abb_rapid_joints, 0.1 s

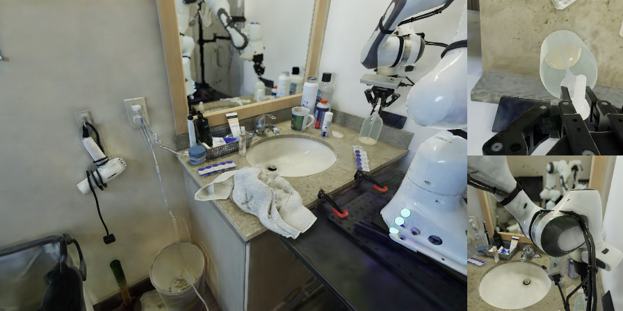R joints -27 12 -21 -131 -2 151 35, 364 -436 156, 2 -17 -98, 99 13 0, 19. Camera -104 622 498, 72 -46 -51, -54 -84 0
MoveAbsJ [-27.3,11.9,-21.5,-131.2,-2.4,151.1,35.1], vmax, fine, tool0;
g_MoveTo 19.0;

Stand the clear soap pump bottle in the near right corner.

MoveAbsJ [-27.2,11.3,-21.6,-131.5,-2.7,150.8,35.3], vmax, fine, tool0;
g_MoveTo 0.0;
